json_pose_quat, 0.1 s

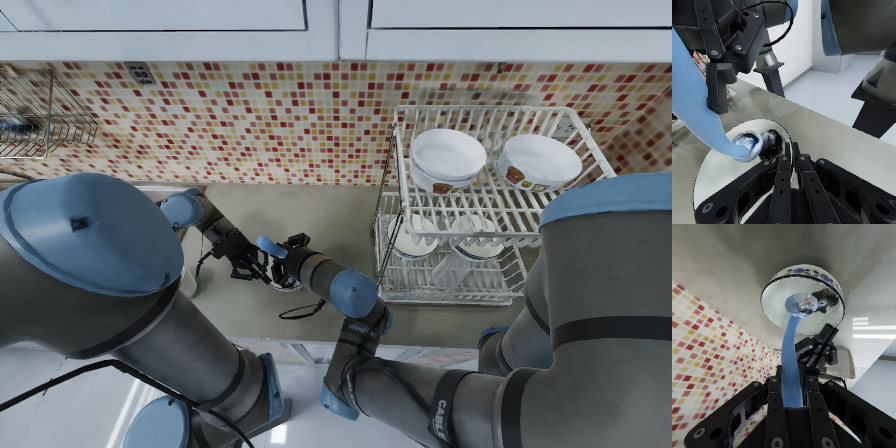R 381 176 175, 52 66 -54, -85 44 -29, 28. L 342 223 70, -50 -65 -58, -70 69 -18, 7. Camera 75 -7 758, 57 5 -82, 5 -100 -2
{"right": {"position": [0.381, 0.176, 0.175], "rotation": [0.461, -0.513, 0.712, 0.131], "gripper": 0.028}, "left": {"position": [0.342, 0.223, 0.070], "rotation": [0.387, 0.304, -0.834, 0.248], "gripper": 0.007}}

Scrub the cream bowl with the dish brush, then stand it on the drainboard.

{"right": {"position": [0.371, 0.166, 0.177], "rotation": [0.419, -0.575, 0.703, 0.025], "gripper": 0.000}, "left": {"gripper": 0.000}}
